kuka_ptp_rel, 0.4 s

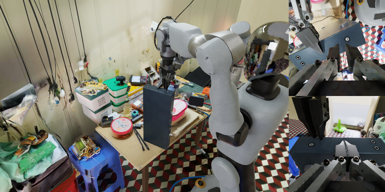R joints -121 -66 81 87 106 15 -56, 423 161 426, -27 92 -27, 96 29 3, 1. L joints 72 72 -58 -98 -74 20 79, 378 154 443, 1 -1 -100, -99 11 -1, 14. Camera -186 832 1023, 59 -55 -59, -68 -73 0

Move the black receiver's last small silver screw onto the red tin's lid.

R: PTP_REL {A1 0.03, A2 -0.01, A3 0.00, A4 0.03, A5 0.05, A6 -0.10, A7 0.01}
R: GRIP(1.8)
L: PTP_REL {A1 -0.67, A2 0.79, A3 -0.20, A4 -1.19, A5 -1.26, A6 0.58, A7 -0.20}
L: GRIP(14.2)
